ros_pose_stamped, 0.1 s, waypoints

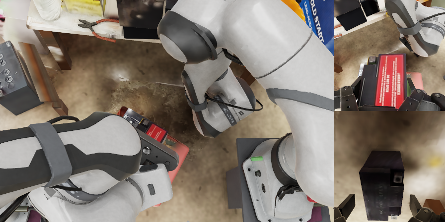R 252 -310 82, 0 -34 -94, 100 6 -2, 88. L 43 1 475, 59 -23 -77, -51 -85 -15, 72. Camera -108 6 1216, 29 -7 -95, -2 -100 7
right_pose: {position: {x: 0.2523, y: -0.3097, z: 0.0815}, orientation: {x: 0.675, y: 0.717, z: -0.125, w: 0.119}}
right_gripper: {position: 0.0878}
left_pose: {position: {x: 0.0425, y: 0.0006, z: 0.4749}, orientation: {x: 0.899, y: -0.277, z: 0.337, w: 0.021}}
left_gripper: {position: 0.0724}

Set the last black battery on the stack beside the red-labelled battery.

right_pose: {position: {x: 0.2535, y: -0.3156, z: 0.0657}, orientation: {x: 0.680, y: 0.712, z: -0.124, w: 0.124}}
right_gripper: {position: 0.0882}
left_pose: {position: {x: 0.0394, y: -0.0033, z: 0.4673}, orientation: {x: 0.901, y: -0.279, z: 0.331, w: 0.020}}
left_gripper: {position: 0.0324}
